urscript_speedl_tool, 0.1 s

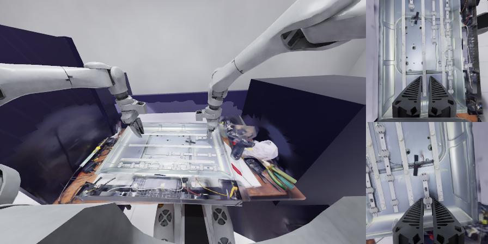R 154 450 560, -1 99 17, 20 -16 97, 29. L -277 368 512, 9 99 9, -9 10 -99, 24. Base. Camera 565, -2 50 87, 100 5 0

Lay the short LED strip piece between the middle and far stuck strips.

speedl(in_tool([0.000, 0.004, 0.020, 0.00, 0.00, 0.00]), a=5) # right
rq_move(202) # right
speedl(in_tool([0.000, 0.000, 0.000, 0.00, 0.00, 0.00]), a=5) # left
rq_move(206) # left
set_base([0.000, 0.000, 0.00])
